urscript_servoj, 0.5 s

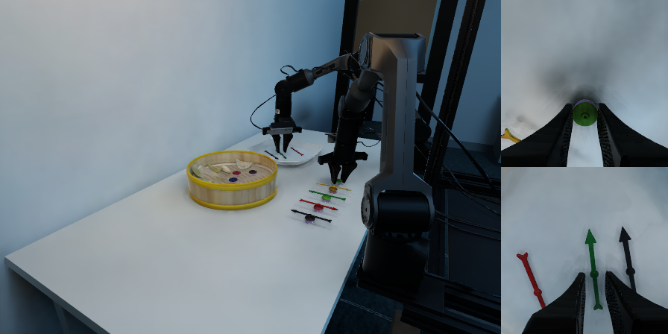R joints 13 127 -96 -1 63 -117, 424 -197 28, 0 -1 -100, 76 65 0, 20. L joints -64 114 -72 0 41 -15, 175 -62 20, 9 -12 -99, -76 -65 1, 23. Camera -8 784 399, 46 -80 -38, -87 -50 0
servoj([0.2267, 2.2102, -1.6673, -0.0094, 1.0953, -2.0456]) # right
rq_move(204) # right
servoj([-1.1096, 1.9915, -1.2496, -0.0017, 0.7212, -0.2665]) # left
rq_move(196) # left

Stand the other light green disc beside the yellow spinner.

servoj([0.2256, 2.2028, -1.6622, -0.0099, 1.0881, -2.0455]) # right
rq_move(201) # right
servoj([-1.1199, 1.9935, -1.2473, 0.0041, 0.7164, -0.2756]) # left
rq_move(206) # left
